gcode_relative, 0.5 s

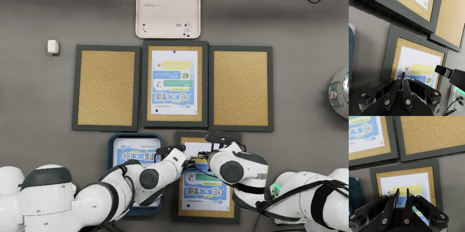R 150 -161 81, 10 5 -99, -16 -98 -7, 26. L 111 -67 26, 8 -42 -90, 17 -89 43, 0. Camera 209 -1 1267, 9 0 -100, 0 -100 0

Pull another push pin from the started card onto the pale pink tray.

T1 G91 G1 X-59.3 Y8.4 Z0.2 A-0.1 B1.8 C-4.4 S25.6
